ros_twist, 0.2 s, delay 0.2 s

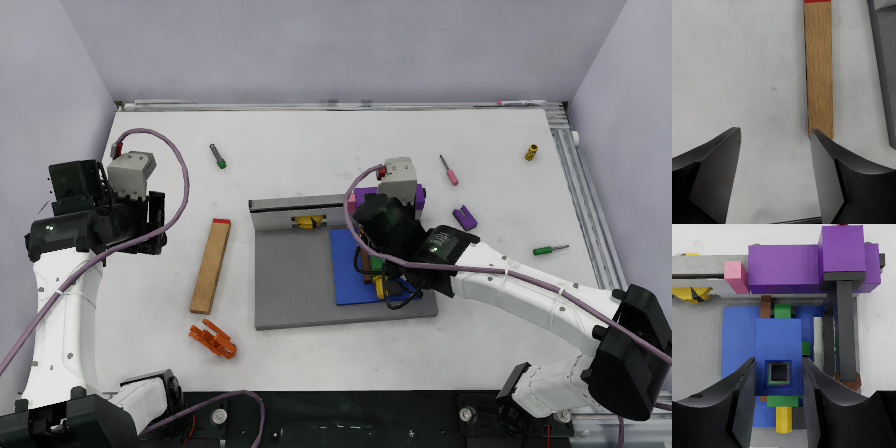R 294 -74 187, 83 8 -55, 8 -100 -3, 32. L 269 338 202, 63 -10 -77, -17 -99 -1, 54. Camera -168 9 954, 52 0 -86, -1 -100 0

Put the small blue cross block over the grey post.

right_twist: {linear: {x: 0.002, y: -0.002, z: -0.014}, angular: {x: 0.00, y: 0.00, z: 0.00}}
right_gripper: {position: 0.000}
left_twist: {linear: {x: 0.000, y: 0.000, z: 0.000}, angular: {x: 0.00, y: 0.00, z: 0.00}}
left_gripper: {position: 0.054}
